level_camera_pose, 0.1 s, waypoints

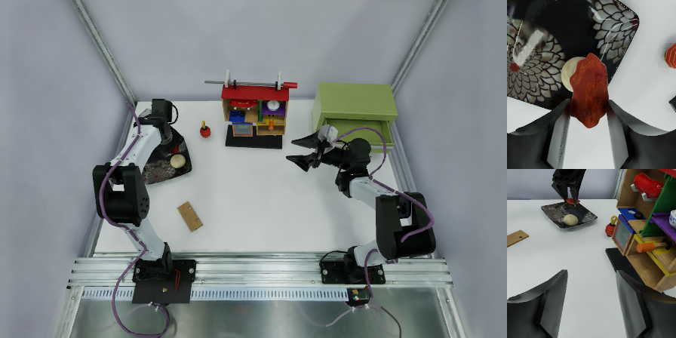R 117 721 504, -94 -7 32, 33 -14 93, 56. L -313 832 594, -26 85 45, 68 -17 71, 40. Camera 951, -1 86 51, 100 1 0
R529680376406493532533486593056 L422708399474585545568483571040

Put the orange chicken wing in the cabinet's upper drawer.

R517682376404492528529481594056 L428706395490592539563476573034
